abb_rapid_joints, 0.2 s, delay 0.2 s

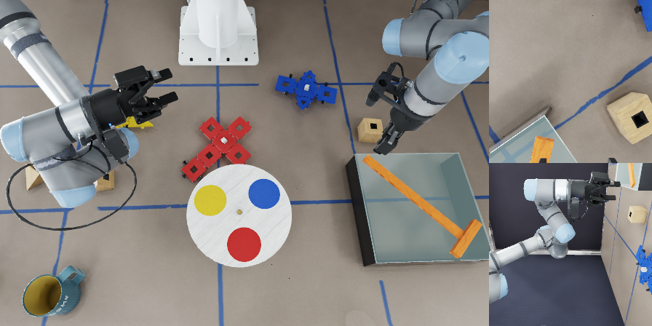R joints 44 -40 42 70 138 134, 414 -96 273, -41 91 0, 0 0 -100, 72. L joints -51 -103 -105 -95 -125 78, 487 412 130, -1 0 -100, -80 60 1, 60. Camera 846 8 819, -41 7 -91, 5 100 5
T_ROB_R: MoveAbsJ [44.1,-39.7,41.5,69.7,138.3,134.3], vmax, fine, tool0;
T_ROB_R: g_MoveTo 72.3;
T_ROB_L: MoveAbsJ [-51.4,-102.9,-104.6,-95.4,-124.6,77.5], vmax, fine, tool0;
T_ROB_L: g_MoveTo 59.7;

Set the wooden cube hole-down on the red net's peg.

T_ROB_L: MoveAbsJ [-46.9,-88.4,-113.6,-104.1,-121.9,42.8], vmax, fine, tool0;
T_ROB_L: g_MoveTo 59.5;
